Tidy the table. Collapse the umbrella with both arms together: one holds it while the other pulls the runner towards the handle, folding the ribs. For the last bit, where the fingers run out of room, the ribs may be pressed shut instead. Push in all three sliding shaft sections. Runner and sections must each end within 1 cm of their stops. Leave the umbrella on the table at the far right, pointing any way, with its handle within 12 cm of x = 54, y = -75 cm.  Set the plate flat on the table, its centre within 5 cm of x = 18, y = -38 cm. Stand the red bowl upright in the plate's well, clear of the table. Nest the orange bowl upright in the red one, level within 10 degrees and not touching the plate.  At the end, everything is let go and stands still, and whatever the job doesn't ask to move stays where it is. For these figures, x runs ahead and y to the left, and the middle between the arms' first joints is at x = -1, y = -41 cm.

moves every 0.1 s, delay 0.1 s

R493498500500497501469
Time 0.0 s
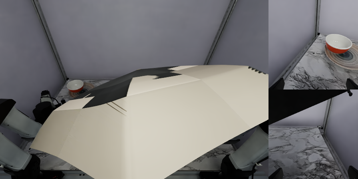C540 R607634387516513598598490485095 L386634383462518591592496539095

R486496500500494502469
R470490497499487505480
R454482494500481508500
R432475484499471512500
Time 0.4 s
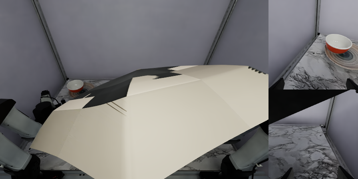C540 R604633387511515598599492490064 L386634383462518591592496539095

R419477476496465514500
R413485460491460515500
R412491449487457516500
R417499435482456515500
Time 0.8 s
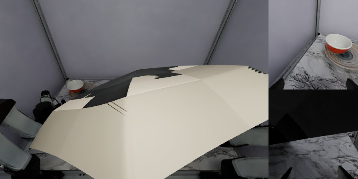C540 R581620380477510597597504523064 L386634383462518591592496539095

R422504426480455514500
R431510416477455512500
R438514411475456510500
R446519416475461507500
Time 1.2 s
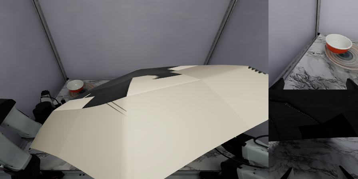C540 R556613356432511573573522565064 L386634383462518591592496539095

R451521423476465505500
R458522442480474502500
R464518457484482501500
R470512475490491500500
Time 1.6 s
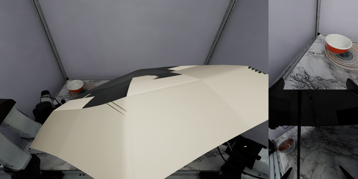C540 R543616336413516546549536580064 L386634383462518591592496539095

R473509488494497500500
R484504500497502501500
R492495506501504503500
R499489507503505505500
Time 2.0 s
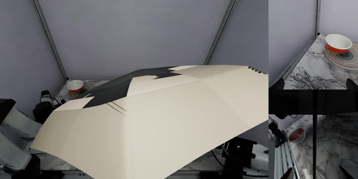C540 R535622330410524536543542580064 L386634383462518591592496539095

R499489505503503505500
R499490503503502504500
R499492501502501503500
R499493501502501503500
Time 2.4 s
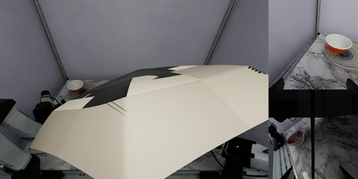C540 R535620331410521539544542579064 L386634383462518591592496539095

R499493501502501502500
R499493501502501502500
R499493501502501502500
R499493501502501502500
R499493501502501502500
R499493500502500503500
R499493500502500503500
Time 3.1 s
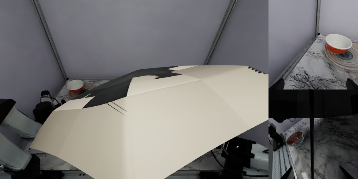C540 R535620331411521539545542579064 L386634383462518591592496539095

R498493500
R498494500
R499495500
R499496500
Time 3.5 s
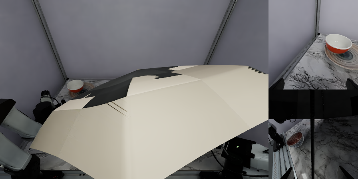C540 R535620331410520540544542579064 L386634383462518591592496539095

R499497499
R499497499
R499497499
R499496500
R499496500
R499496500
R499497499
R499497499
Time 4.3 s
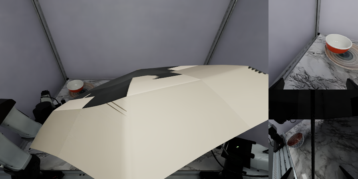C540 R535619331410519540544542580064 L386634383462518591592496539095

R499498499
R499498500
R499498500
R496498502
R492499503
R482502507
R474502510
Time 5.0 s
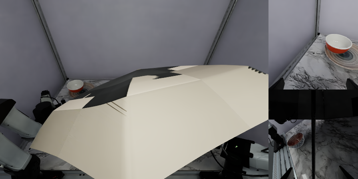C540 R534620331410520539544542580064 L386634383462518591592496539095

R466499515
R462491519503501504500
R462478521506502508500
R464471521507502510500
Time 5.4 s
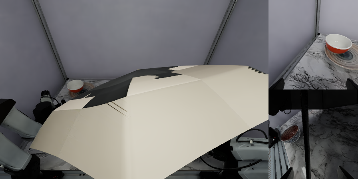C540 R526630334412530536547543577064 L386634383462518591592496539095

R472468516508502511500
R479472513506501509500
R486476509505501508500
R490479507504501506500
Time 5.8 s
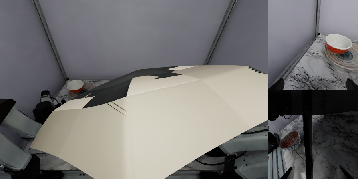C540 R519628337411526538546542578064 L386634383462518591592496539095

R492482505503501505470
R493483504503501505470
R493484504503500504471
R493484504503500504489
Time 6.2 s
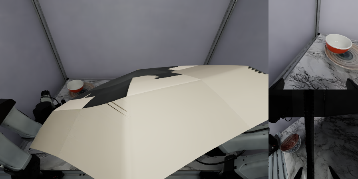C540 R518627338411524539545542579033 L386634383462518591592496539095

R493486504502500504469
R493486504502500504475
R494487504502500503488
R494488504502500503493
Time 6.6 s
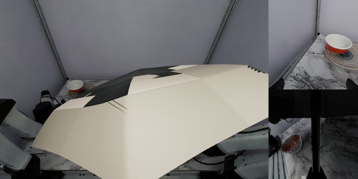C540 R518626338411523539545542579008 L386634383462518591592496539095

R494488504502500503493
R494488504502500503493
R495482505503500504493 L499501499498502501460
R495477507504500505493 L498502498496504501460
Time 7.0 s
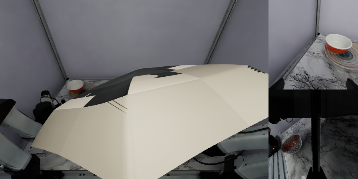C540 R518626338411523539545542579008 L386634383462518591592496539088

R497465510504499506493 L497504493492510502469
R498454514504498508493 L495504488489514503493
R500440518504497509493 L498507477485521503500
R502428520505496510493 L505514470481528503500
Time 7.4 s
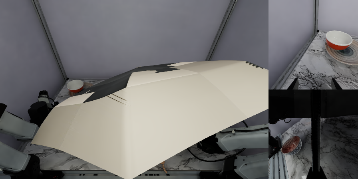C540 R518623341411523539545543578008 L383633381468523592594498533050

R502419520505494510493 L518522458480534500500
R502416519504492509493 L529527450480538496500
R498419516500492507493 L548526450484543496500
R495424513497492504493 L560520453488546495500
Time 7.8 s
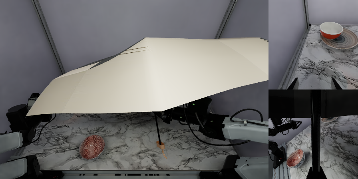C540 R519601351409516538541546579008 L382633368492533594600503508050

R489430509492493502493 L575509463494550501500
R483437508489495500493 L581498470500551505500
R475446509484499498493 L589483480509554514500
R470451509480502496493 L593469488517556520500
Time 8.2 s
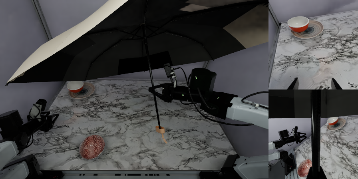C540 R514580356407517534537553576008 L402633359531536588593507465050

R463453506479505495493 L596456489526556523500
R462454506479507495493 L593449487532554524500
R466462507480510494493 L590448477537551521500
R471469508481511494493 L588447471541550519500
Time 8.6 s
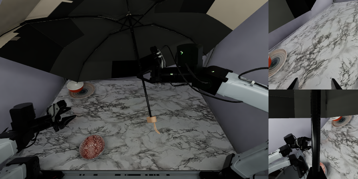C540 R499567358409528531542566562008 L432622355570529565555537425050

R478480507484511493493 L581443466545546514500
R484486505486510493493 L575438465547542510500
R493494502490508494493 L562430476549534506500
R499497500493506495493 L552425487550527504500
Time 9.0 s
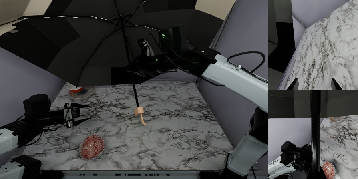C540 R491564361414540533551571548008 L454610345590521539516566427050

R504496499497504498493 L539418510551517502500
R504489499 L530414526551510501500
R502482499504501503493 L521413542551503500500
R500478500505500504493 L517413549551500501500
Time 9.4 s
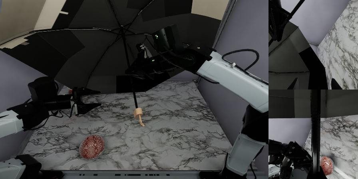C540 R492568361419549532558571539008 L467588349595509528503592461050

R500477500506500505493 L513417553550497501500
R499476500506500505493 L509420556549495502500
R499477500506500505493 L507428559544494502500
R499477500506500505493 L507434560540494502500
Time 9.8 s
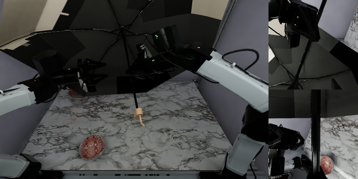C540 R492569361419549532559571538008 L473564367595497531502600506050

R499477500507500505493 L508446556531495502500
R499476500507500506493 L507456551524496502500
R499478500507499505493 L506468541515498502500
R499479500506499505493 L504477534509499501500
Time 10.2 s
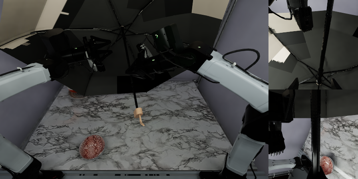C540 R492568360419549532559571538008 L477548387594487533500593537050

R499479500506499505493 L501488521504499501500
R499479500506499505493 L499496511
R499479500506499505493 L497498504
R499480500506499505493 L497496502
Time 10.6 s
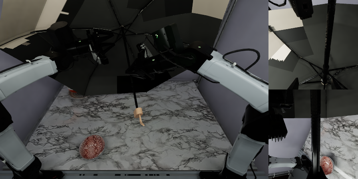C540 R492568360419549533559571538008 L478546391594487533499592540050

R499481500506499505493 L497496502
R499485500505499504493 L497496502
R500487500505499503493 L497495502
R500488500504499503493 L496495502
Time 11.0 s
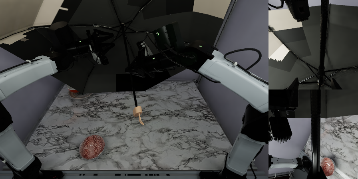C540 R492566361418547533557572539008 L478546391594487532499592540050

R500488500504499503493 L496495502
R500488500504499503493 L497495502
R500488500504499503493 L496495502
R500488500504499503493 L496495502
R500489499504499503493 L496495502
R501490499503500502493 L496495502
R501492499 L496495502
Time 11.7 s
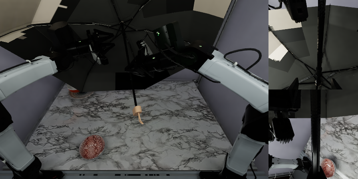C540 R491565361418545534556572541008 L478546391594487532499592540050

R502494498 L497495502
R502495498 L498497501
R502497498
R502497498
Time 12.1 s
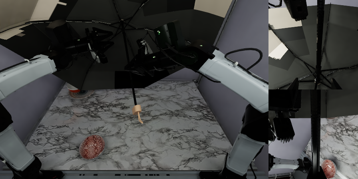C540 R491564361417544534556572542008 L477544392594487533499591540050

R502497498
R502497498
R502498498
R502498498
R502498498
R502498498
R502498498
R502498498
R502498499
R502498499
R502498499
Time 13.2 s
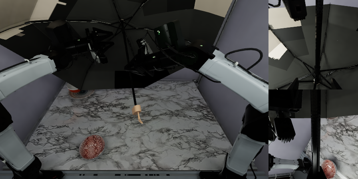C540 R491563361417544534556572542008 L477545392594487533499592540050

R502498499
R502498499 L502500504
R502498499 L504498507500501501500
R502499499 L511495515
R502499499 L516494521500503501500
R502499499 L522494526499504502500
R502499499 L526496527498504502500
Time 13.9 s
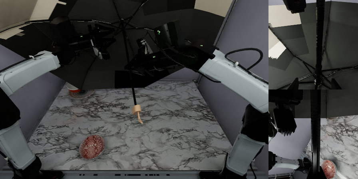C540 R491563361417544535556572542008 L480542397594487532499591542050

R502499499 L529497524498504503500
R502499499 L529499519497503502500
R502499499 L529500511497503502500
R501500497 L527502506497503502500
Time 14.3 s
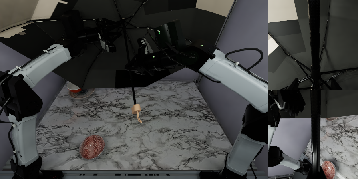C540 R491563362418544536556571542008 L486539407595487530499590543050

R500502497 L519504504497501502500
R499504496 L513506504497500502500
R498505496499497499493 L508507503497499501500
R498506496499497499493 L506505503497499501500
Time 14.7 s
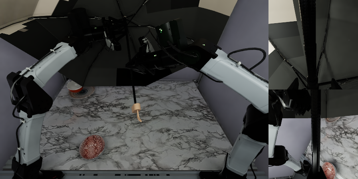C540 R492562362418543538556571541008 L491538407595488527499591542050

R498506496499496499493 L505505503497499501488
R498506495499496499493 L505505502498499501488
R498506495498496499493 L505506503498499501482
R498507495498496499493 L506507503498499500489
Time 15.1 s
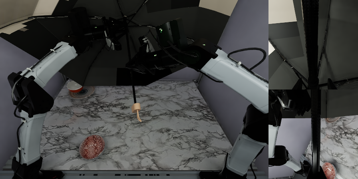C540 R492561362418543538556571542008 L492538407596489527499591542035

R498506495498496499493 L505507503497499500465
R498506496498496499493 L505507504497498500471
R497506495498496499493 L505507505497498500483
R497507495499496499493 L504507505497498500483
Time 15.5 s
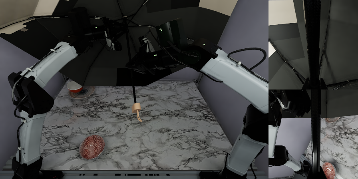C540 R492561362418543538556571541008 L492538407596489526499591542017

R497506495499496499493 L504507505497498500483
R498512495496497497540 L504506505497498500490
R498518494494497496540 L503505504497498500490
R499525494492497494540 L502503504497498500490
R499534494489498492515 L500496501
R505539492487499490511 L499490498
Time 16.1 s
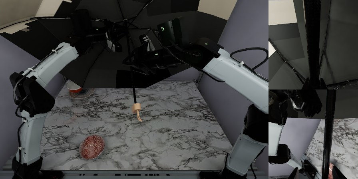C540 R492560361417541537555571544052 L493541408596491527497592539017

R511542489485500489500 L498487497502498498490
R521536484488499489500 L498485497503498497490
R529530480492498489500 L498486497503498497490
R534527478502494489500 L498485497503498497490
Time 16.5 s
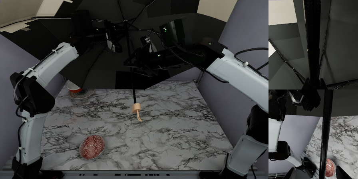C540 R495560358417544535556571543059 L493542408596493527497592538017

R536527478512490489500 L498486497502499497490
R529536482525485488500 L498485497503499497490
R519539488537481488500 L498485497503499497490
R508543494549479488500 L498486497502499497490
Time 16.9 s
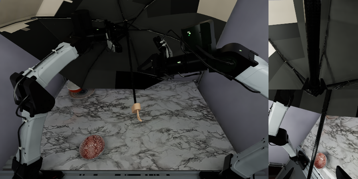C540 R508560348415540535553559561059 L493541408596492527497592538017

R502544498558478488500 L498487497502499497490
R500543499566480488500 L498487497502499497490
R500538498572481488500 L498488497502499497490
R500534497576484488500 L498487497502499497490
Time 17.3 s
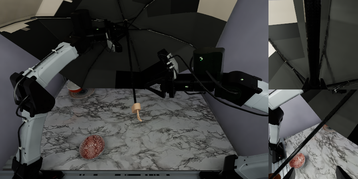C540 R512569345411527537540510591059 L493541408596492527497592538017

R501530496579487488500 L499488497502499497490
R501531495581491488500 L499488497502499497490
R501532493582495487500 L498488497502499497490
R500532491581499487535 L498488497502499497490
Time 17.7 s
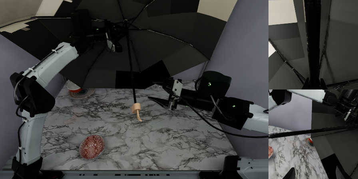C540 R515575342408505538527438574060 L493541408596492527497592538017

R500530488579502488535 L498487497502499497490
R497521481572506491522 L498487497502499497490
R494514476565508494500 L498487497502499497490
R490509475550508497500 L498487497502499497490
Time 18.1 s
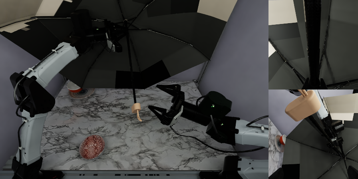C540 R517579337408483534521403508094 L493541408596492527497592538017

R489509481536510499500 L499487497502499497490
R491510489521510500500 L498488497502499497490
R491512495511508500500 L498488497502499498490
R492521503502507497500 L499488497502499498490
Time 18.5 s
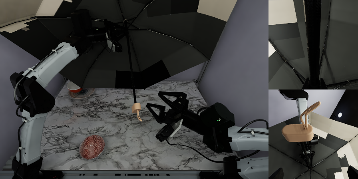C540 R515571327411462527528411465094 L493541408596492527497592538017

R491530508497505493500 L499488497502499498490
R490536510493503491500 L499491498
R489539510492502490500 L499494499
R488539510491501490500 L500495499
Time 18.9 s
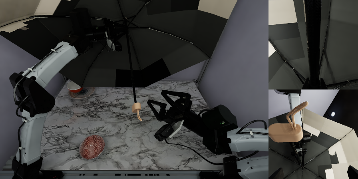C540 R516567326415456528530415458094 L493539408596491527497592540017

R488540509491501489500 L500495499
R487541509491500489500 L500495499
R487541509491500489500 L500495499
R487541509491500489500 L500495499
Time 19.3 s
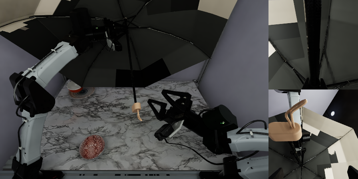C540 R516567327415455528530415457094 L493539408596491527497592540017

R487541509491500489500 L500495499
R487541509491500489500 L500495499
R487541509491500489500 L500495499
R487541509491500489500 L500495499
R488538508491500490500 L500495498
R492529506492499492500 L500495498
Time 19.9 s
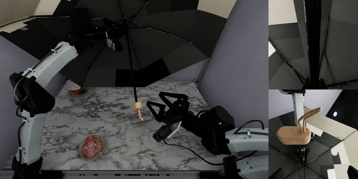C540 R514573328413461530525412460094 L492539408595491528497592540017

R496515503494499496500 L500497498
R498507502496499498500 L501497498
R498506501497499498500 L501497498
R499506501497499498500 L501497498
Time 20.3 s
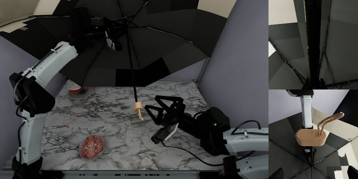C540 R513576328412464531523411462094 L492539408595491528497592540017

R499506501497500498500 L500497498
R499505501497500499500 L500497498
R499505501 L501497498
R499505500 L501497498
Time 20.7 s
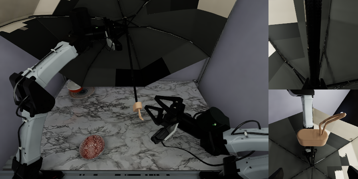C540 R513576329412465532523410462094 L492539408595491528497592540017

R499505500 L500497498
R499505500 L500497498
R499505500 L500497498
R499505500 L501497498
R499505500 L501497498
R499505500 L501497498
R499504500 L500497498
R499503500 L501497498
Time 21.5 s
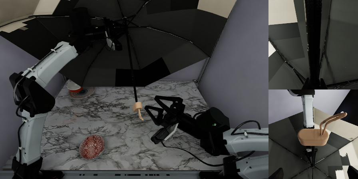C540 R513577329412465532523410463094 L492539408595491528497592540017

R499502500 L501498498
R499502500 L501497498
R499502500 L500498498
R499502500 L500498498
R499502500 L500498498
R499502500 L500498498
R499502500 L501498498
R499502500 L501498498
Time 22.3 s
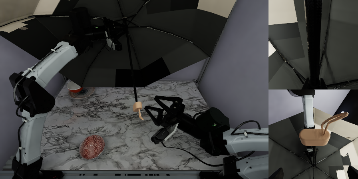C540 R513577329412465532523409464094 L492539408595490528497592540017

L500498498
L500498499
L500498499
R497499498 L500498498
R494498497 L500498498
R487494493 L500498499
R482489491 L500498498
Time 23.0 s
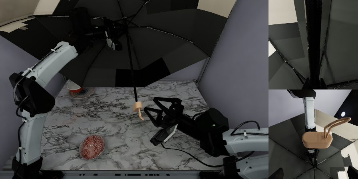C540 R512578328411467531522409465094 L492539408595490528497592540017

R476483491 L500498498
R473477492502502503500 L500498498
R475479497502503503500 L500498498
R478482499502503503500 L500498498
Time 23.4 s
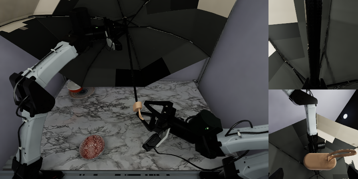C540 R504578323410469530521408468094 L492539408595490528497592540017

R487483501503503503500 L500498498
R492482502503503504500
R498481501504503504500
R499481501504502505500
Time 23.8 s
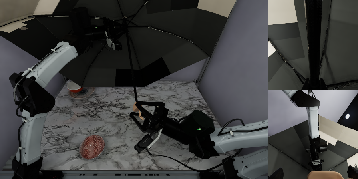C540 R499579323410471532519407468094 L492538408595490528498592540017

R500481501504502505500
R500481501504501505500
R501479500504501505460
R502478500504501506460
